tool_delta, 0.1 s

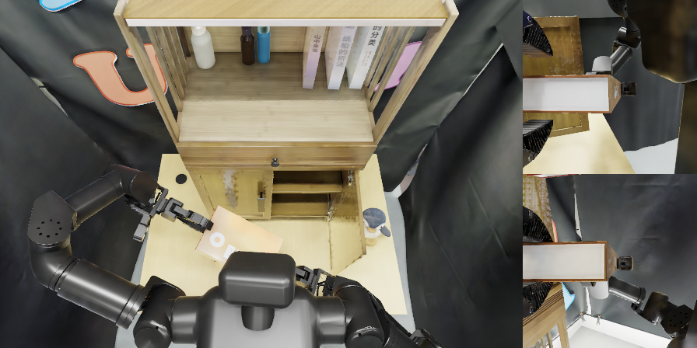R 19 1053 210, -87 -33 36, 31 -94 -13, 37. L -178 970 294, 87 34 -36, -31 94 13, 70. Camera 1423, -1 89 45, 100 1 0

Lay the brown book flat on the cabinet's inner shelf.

R497500480498497499463 L498502468497500499501
